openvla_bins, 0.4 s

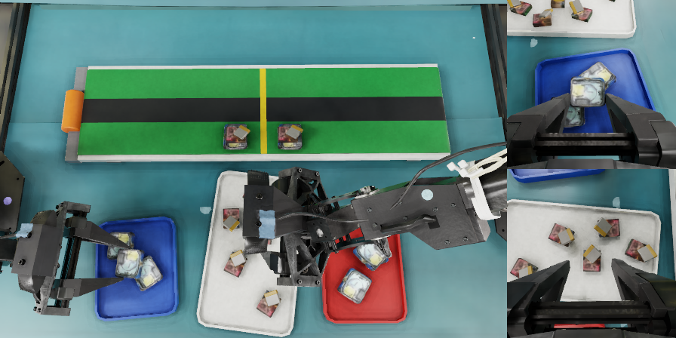R 19 93 622, -53 22 82, 3 -96 28, 46. L -203 140 637, 81 23 54, -8 95 -29, 42. Camera 685, 0 -28 -96

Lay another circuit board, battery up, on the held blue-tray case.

128 131 140 128 129 130 177 129 127 127 127 129 125 0
